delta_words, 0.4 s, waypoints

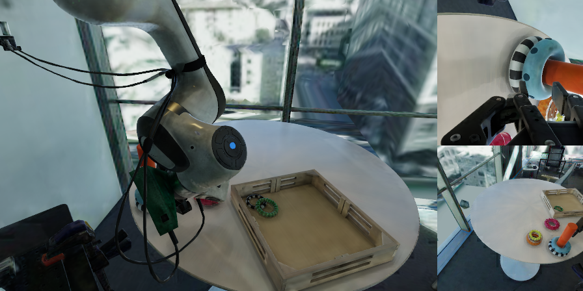R -149 418 509, -48 69 53, -46 -72 52, 33. Camera 495, -1 48 88, 100 1 0

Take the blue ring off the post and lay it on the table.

R left 19 down 28 away 18 tipaway 0 close 1
